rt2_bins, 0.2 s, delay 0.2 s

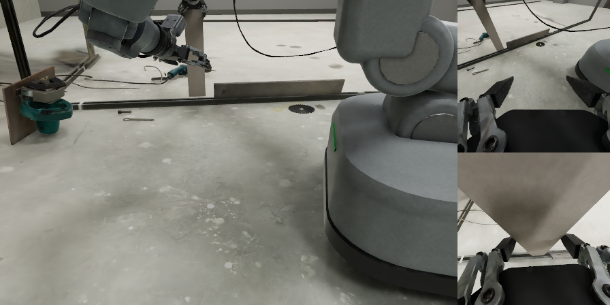R 640 -751 401, 24 -69 -68, -94 -33 0, 83. L 402 -31 369, -23 -83 -50, -97 26 1, 101. Camera 124 785 576, 20 -86 -47, -97 -22 0

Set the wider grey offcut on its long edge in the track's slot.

0 128 128 124 128 128 128 99 128 128 128 128 128 128 0
